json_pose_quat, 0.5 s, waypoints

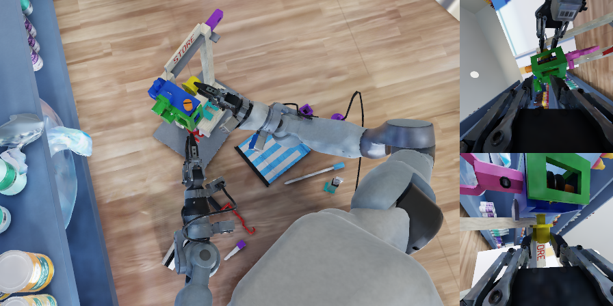R 520 -248 358, 83 39 41, -42 -5 90, 34. L 421 -131 375, 76 -64 12, 29 16 -94, 33. Camera 116 44 1433, 19 -20 -96, -72 -69 0
{"right": {"position": [0.520, -0.248, 0.358], "rotation": [0.495, 0.261, 0.477, 0.678], "gripper": 0.034}, "left": {"position": [0.421, -0.131, 0.375], "rotation": [0.419, -0.178, 0.637, -0.622], "gripper": 0.033}}

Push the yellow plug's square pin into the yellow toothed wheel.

{"right": {"position": [0.520, -0.243, 0.357], "rotation": [0.494, 0.262, 0.477, 0.679], "gripper": 0.000}, "left": {"gripper": 0.032}}
